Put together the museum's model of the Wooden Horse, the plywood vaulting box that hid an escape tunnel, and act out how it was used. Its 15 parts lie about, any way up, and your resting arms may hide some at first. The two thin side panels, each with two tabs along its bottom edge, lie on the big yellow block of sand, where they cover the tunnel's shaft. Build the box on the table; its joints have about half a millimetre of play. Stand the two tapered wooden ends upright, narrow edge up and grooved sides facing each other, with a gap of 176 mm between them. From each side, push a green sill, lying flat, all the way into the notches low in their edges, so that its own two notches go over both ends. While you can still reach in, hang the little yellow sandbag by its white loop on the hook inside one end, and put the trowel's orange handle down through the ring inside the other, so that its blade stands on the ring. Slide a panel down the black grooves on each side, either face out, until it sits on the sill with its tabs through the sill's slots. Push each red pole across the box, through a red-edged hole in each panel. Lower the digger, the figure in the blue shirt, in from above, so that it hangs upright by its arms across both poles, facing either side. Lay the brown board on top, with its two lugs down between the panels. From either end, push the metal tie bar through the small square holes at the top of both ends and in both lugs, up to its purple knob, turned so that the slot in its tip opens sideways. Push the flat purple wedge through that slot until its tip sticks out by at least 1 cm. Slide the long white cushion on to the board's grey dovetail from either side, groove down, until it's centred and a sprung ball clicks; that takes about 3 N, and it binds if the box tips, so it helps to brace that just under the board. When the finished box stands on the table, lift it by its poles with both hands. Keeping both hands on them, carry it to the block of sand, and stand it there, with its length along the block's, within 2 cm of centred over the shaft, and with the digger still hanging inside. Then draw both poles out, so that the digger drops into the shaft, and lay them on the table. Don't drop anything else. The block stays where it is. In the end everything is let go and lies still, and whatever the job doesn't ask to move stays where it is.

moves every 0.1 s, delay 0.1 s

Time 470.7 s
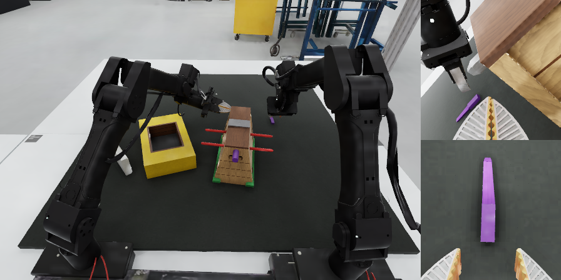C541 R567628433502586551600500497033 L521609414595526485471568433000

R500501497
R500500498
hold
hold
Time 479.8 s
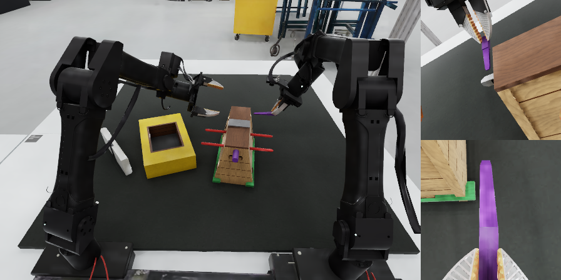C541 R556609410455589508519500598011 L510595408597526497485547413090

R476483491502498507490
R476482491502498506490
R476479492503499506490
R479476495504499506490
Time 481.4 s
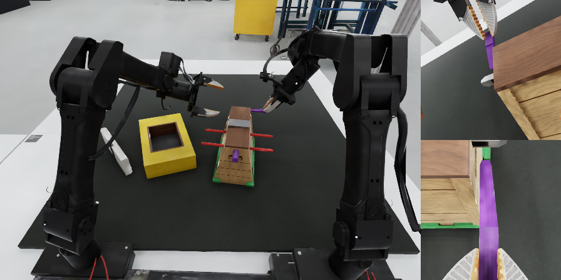C541 R548604407450586508517500599011 L510595408597526497485547413090

R501503501
R501503501
R501503501
R501503501
R501503501
R501503501
R501503501
R501503500
R501504499
R501504499
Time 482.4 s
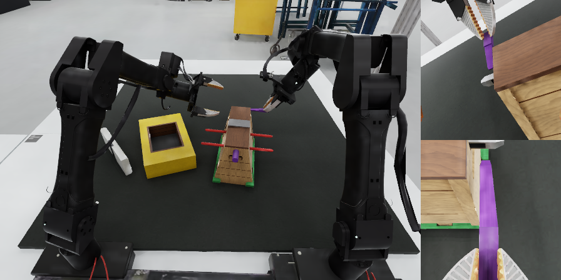C541 R548604407450586509517500599011 L510595408597526497485547413090

R501503499
R501502499
hold
hold
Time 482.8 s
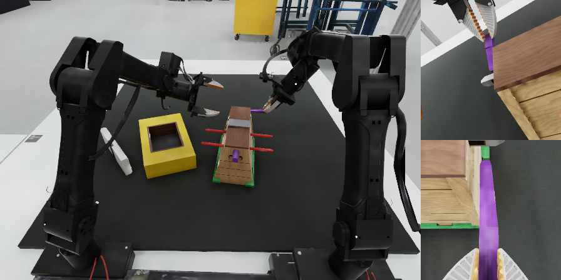C541 R548605407450586508517501599011 L510595408597526497485547413090

hold
R499500499
R498500499
R496500499501500500490
R494500498
R493501497501500501490
R493501497
R494500498
R495498499
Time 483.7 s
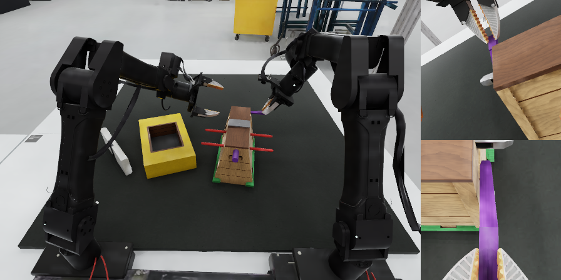C541 R547606406450586506516502599011 L510596408597526497485547413090

R496497500
R496497499
R497495500
R497495500
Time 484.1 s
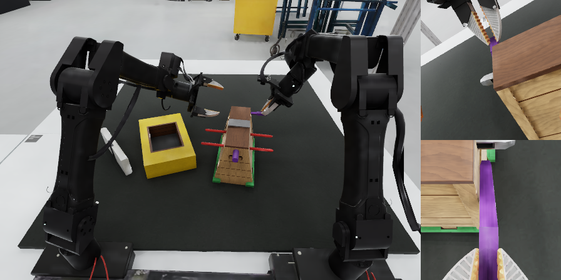C541 R547607406450586506516502599011 L510596408597526497485547413090

R497495500
R497495500
R497494500
R498491501
R498489501
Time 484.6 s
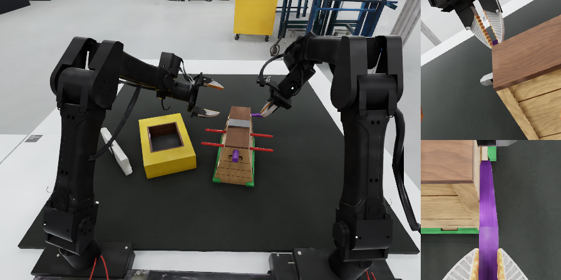C541 R546608406450586506516502599011 L510596408597526497485547413090

R499491501
R499495500
hold
hold
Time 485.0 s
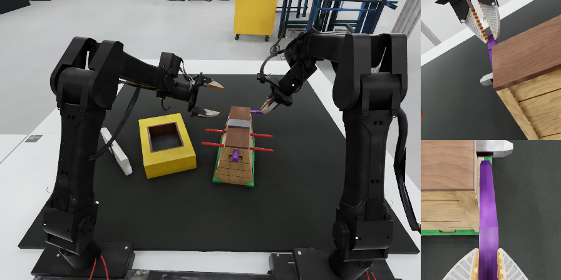C541 R546605406449586509517500599011 L510596408597526497485547413090

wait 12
R498501500
R496501501
R494501501
R493501502
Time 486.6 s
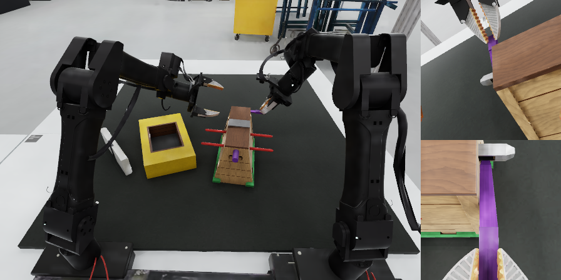C541 R545605406449586509516500599011 L510596408597526497485547413090

R494501503
R493501503
R493501503
R494501503
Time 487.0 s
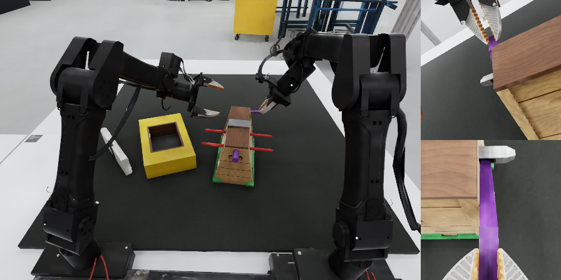C541 R544605406449586508517500599011 L510596408597526497485547413090

R494501503
R495501503
R495501503
R497501502
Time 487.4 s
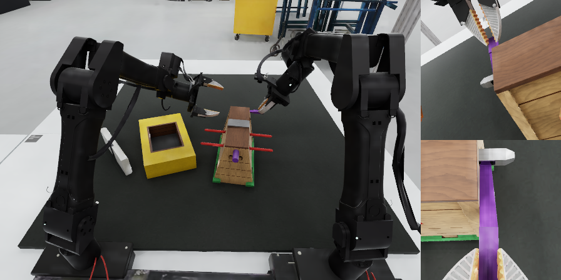C541 R543605406449585509517500599011 L510596408597526497485547413090

R501502501
R504502501
R504502501
R504502501
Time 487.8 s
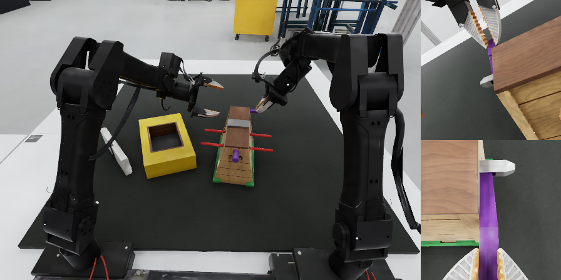C541 R542605406449585509516499599011 L510596408597526497485547413090

R504502500
R504502499
R504502499
R504502499
R503502499
R501502499
R501502500
R501502500
R501501500
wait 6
R499501500499500500508
R497501501
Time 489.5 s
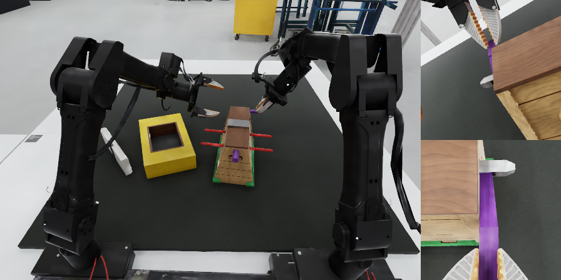C541 R542605406449585508516500599011 L510596408597526497485547413090

R495501501
R492501501
R491501502
R489501502
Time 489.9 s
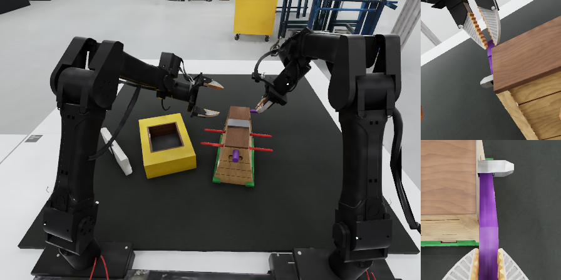C541 R542605407449586508516500599011 L510596408597526497485547413090

R487501502
R485501502
R485501503
R487501503
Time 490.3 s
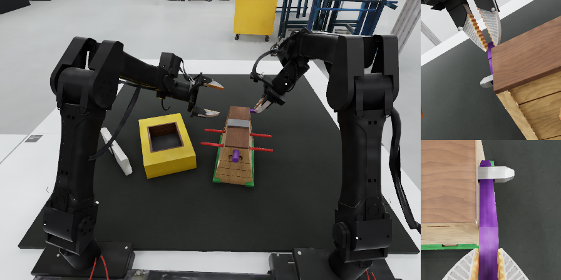C541 R540605407449586507517501599011 L510596408597526497485547413090

R489501503
R491501503
R492501503
R492501503
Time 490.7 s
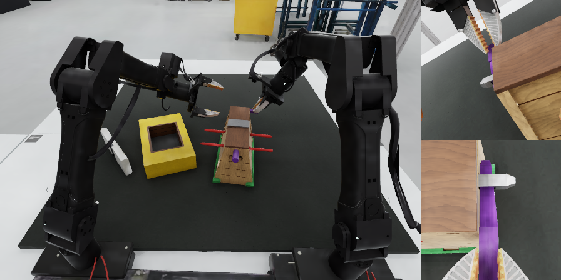C541 R539605407449585507517502599011 L510596408597526497485547413090

R492501503
R493501502
R495501502
R496501502
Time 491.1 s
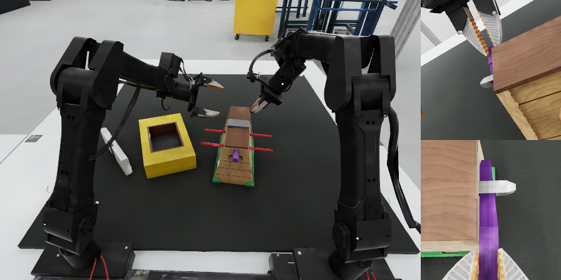C541 R538605407449586507517501599011 L510596408597526497485547413090

R497500501
R497500501
R497500500
R498500500
R498500500
hold
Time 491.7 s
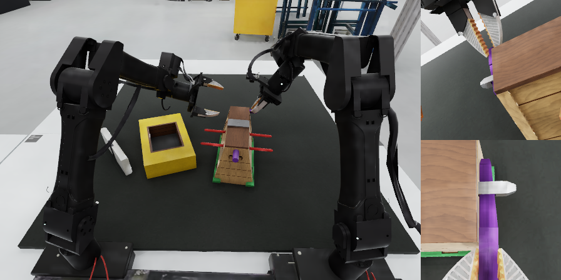C541 R538605407450586508517501599011 L510596408597526497485547413090

hold
hold
hold
R499500499500499501519
R499500499500499500519
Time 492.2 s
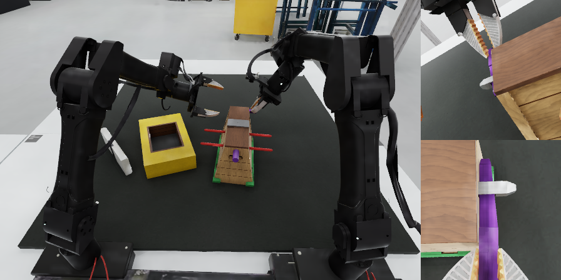C541 R538605407450586508516501599011 L510596408597526497485547413090

R502499498500499500512
R507496498
R508496498
R508495498
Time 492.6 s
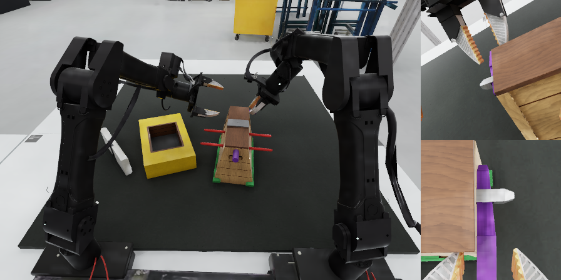C541 R536605408449586508516500599029 L510596408597526497485547413090

R508495498
R508495498
R508495498
R508495498
R506495498
R506495499
R505495500
R503497501
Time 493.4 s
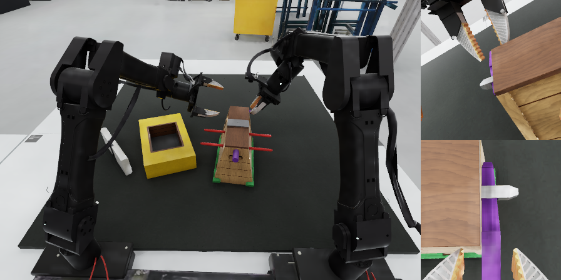C541 R537605407449586507515501599029 L510596408597526497485547413090

R501498500
R500498501
hold
hold
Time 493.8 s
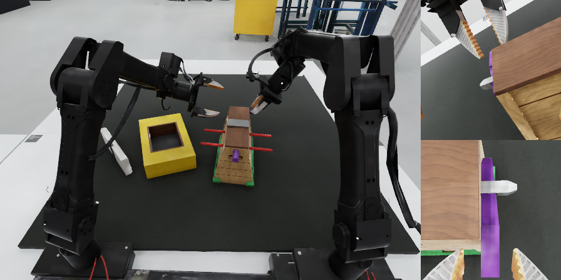C541 R538604407449586507515500599029 L510596408597526497485547413090

hold
hold
hold
R504494497499501500500 L494499501497494500460
R507487494498500500500 L489498501494487500460
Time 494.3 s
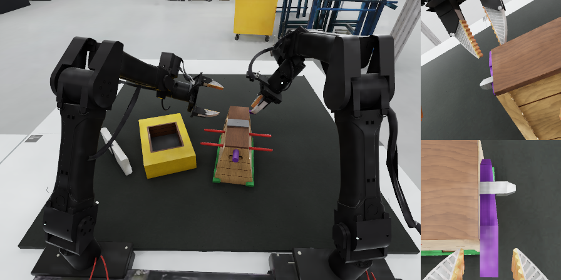C541 R538604407449586507515500599029 L510596408597526497485547413081

R511480494 L482500497490481500475
R514476495 L476494495489476501495
R511481495499500501500 L473481498492473500500
R508488495499500501500 L472477500493472500500
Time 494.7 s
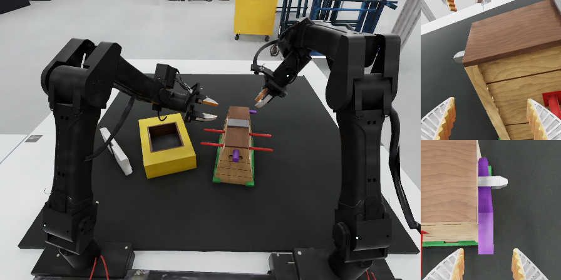C541 R541598407449586509516499599029 L506603403595529505496531405046

R503496495 L472480499492471500500
R501497496 L471486499491470501500
R500497498 L470490498490470501500
R500499498 L469490498490470502500
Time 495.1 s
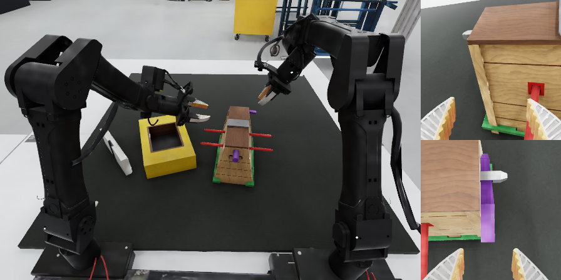C541 R543596407449586508516500599029 L499602399591534523517519403046

L468491497490470502500
L468492495489469502500
L467494494488469502500
L466497493487469502500
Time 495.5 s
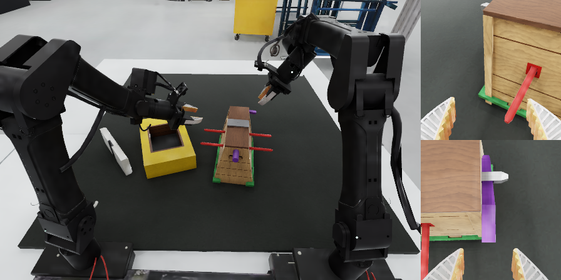C541 R543596407449585508516500599029 L492602396582541539540507409046

L466500491486469502500
L466503488485469503500
L465505487485469503500
L465505486485469503500
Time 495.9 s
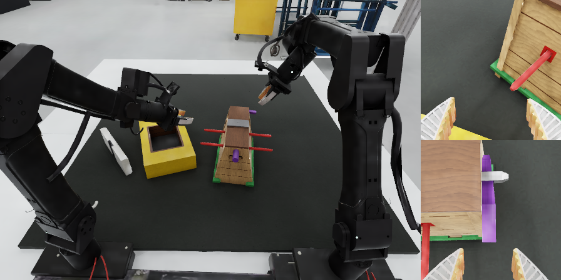C541 R543596406449585508516500599029 L484602394571548551560497420046

L465506484485469503500
L465507484485469503500
L464507483485469504500
L463508483485469504500
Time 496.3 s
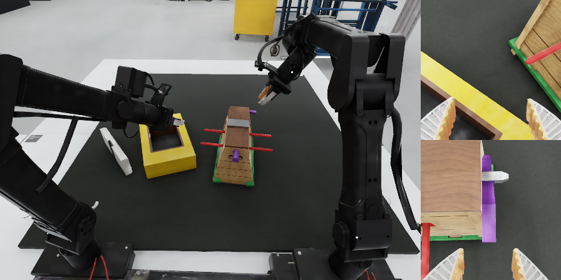C541 R543596406449585508516500599029 L476603389554560559580487441046

L462508482486469504500
L462506482486469504500
L463504482487470504500
L463501483488470504500
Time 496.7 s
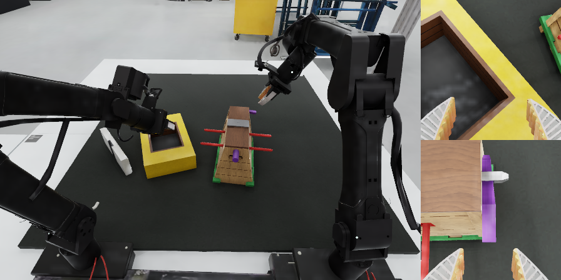C541 R543596406449585508516500599029 L468606384537572559592481465046

L464497485489470504500
L465492487490470504500
L465491487491470504500
L464492485491470505500
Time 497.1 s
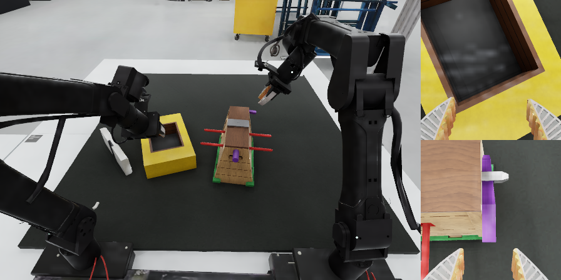C541 R543596406449585508516500599029 L460609379521582553598481491046

L464493484490470505500
L463493484490470505500
L464494484490470505500
L462498483489470506500
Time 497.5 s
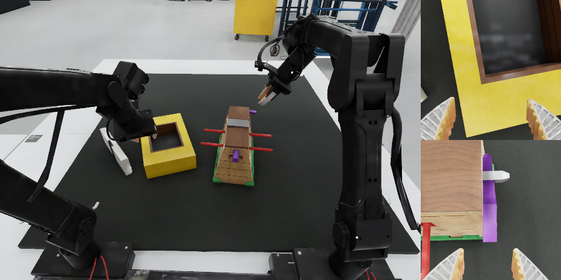C541 R543596406449585508516501599029 L453608374508589545597483517046

L462501482487470507500
L462502482487470507500
L463502484488472507500
L464502485489473507500
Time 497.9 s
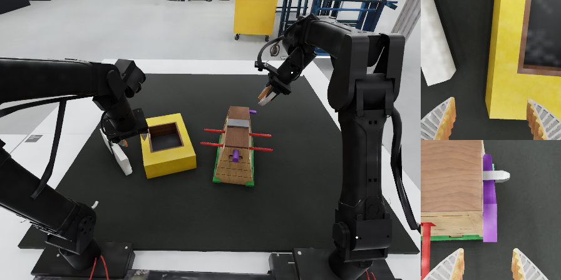C541 R543596406449585507516501599029 L446608370497595532590489542046

L469507491492479507500
L474511496496484506500
L480508498499489506500
L483509500500493506500
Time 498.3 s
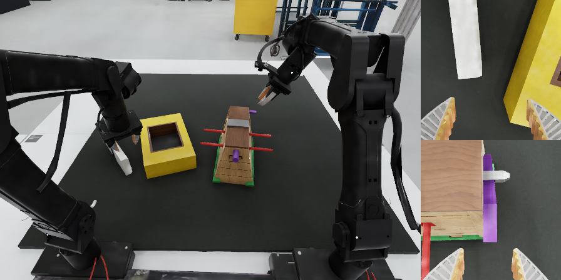C541 R543596406449585507516501599029 L440611369491597522581494558046

L485511501501495506500
L485513501501496506500
L485514500502496506500
L486513500502497506500
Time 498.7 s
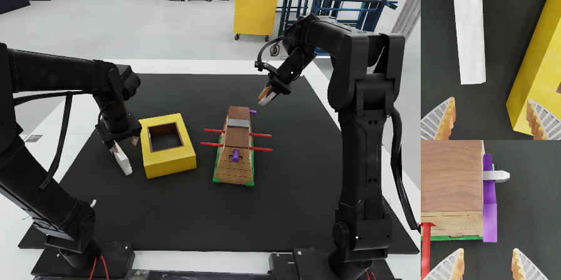C541 R543596406449585507516501599029 L439613369490597520580495560046

L485513499501497506500
L485513498500497506500
L485513496500497506500
L486510495500498506500
